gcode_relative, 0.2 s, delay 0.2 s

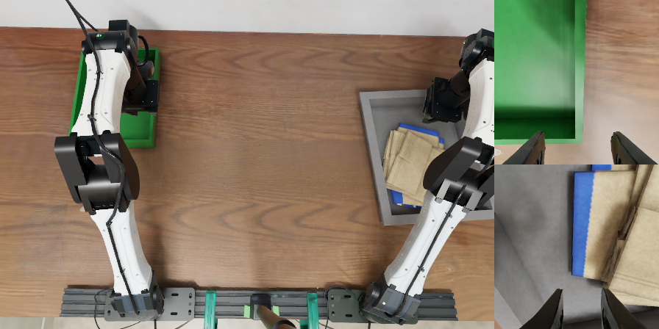R 454 -417 92, 0 3 -100, -98 21 0, 25. L 447 292 99, -1 -1 -100, 3 -100 1, 44. Camera 43 51 885, 32 -2 -95, 1 -100 2

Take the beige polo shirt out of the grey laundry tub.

T1 G91 G1 X-0.3 Y-0.1 Z-0.2 A0.0 B0.0 C0.0 S24.4
T2 G91 G1 X0.0 Y0.0 Z0.0 A0.0 B0.0 C0.0 S43.6
